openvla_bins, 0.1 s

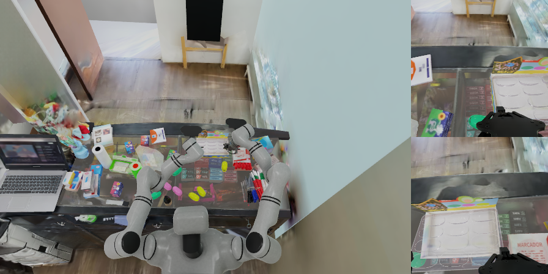R 132 67 1270, -9 27 96, 99 8 7, 2. L -56 66 1268, -1 7 100, 100 2 1, 2. Camera 1156, 3 -57 -82

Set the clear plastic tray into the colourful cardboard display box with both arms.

128 130 131 128 128 128 0 128 130 130 129 127 128 0
